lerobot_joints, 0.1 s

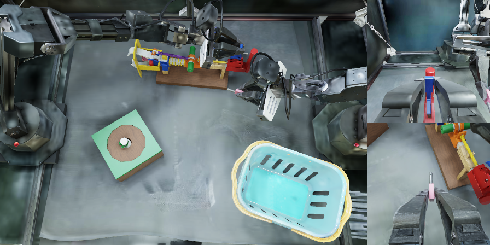R joints -10 -24 62 90 -9 -86, 88 -141 129, 27 74 -62, 94 -33 3, 6. L joints 30 31 3 63 -39 -50, 202 -141 167, -9 -98 -19, -100 9 2, 10. Camera -248 -5 862, 32 2 -95, 2 -100 -2
{"right_j1.pos": -10.2, "right_j2.pos": -24.1, "right_j3.pos": 61.7, "right_j4.pos": 90.4, "right_j5.pos": -8.7, "right_j6.pos": -85.5, "right_grip.pos": 9, "left_j1.pos": 29.6, "left_j2.pos": 30.8, "left_j3.pos": 2.8, "left_j4.pos": 62.8, "left_j5.pos": -39.0, "left_j6.pos": -50.2, "left_grip.pos": 17}

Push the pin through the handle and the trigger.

{"right_j1.pos": -0.4, "right_j2.pos": -20.5, "right_j3.pos": 59.3, "right_j4.pos": 95.5, "right_j5.pos": -23.5, "right_j6.pos": -79.9, "right_grip.pos": 0, "left_j1.pos": 29.1, "left_j2.pos": 30.5, "left_j3.pos": 2.1, "left_j4.pos": 65.4, "left_j5.pos": -37.2, "left_j6.pos": -53.2, "left_grip.pos": 0}
